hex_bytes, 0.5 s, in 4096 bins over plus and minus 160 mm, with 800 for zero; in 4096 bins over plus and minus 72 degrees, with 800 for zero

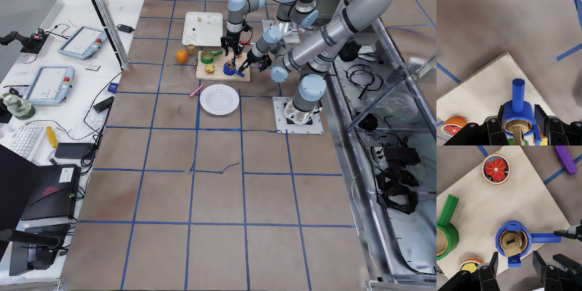R 101 869 1063, 0 100 0, 81 0 -59, 49. L 170 914 1014, -35 90 25, -59 0 -81, 41. Camera 1000, 3 88 48, 100 -3 0

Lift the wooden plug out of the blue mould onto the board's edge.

7FE8098AF8027FA7F6E588008008008008008007CA
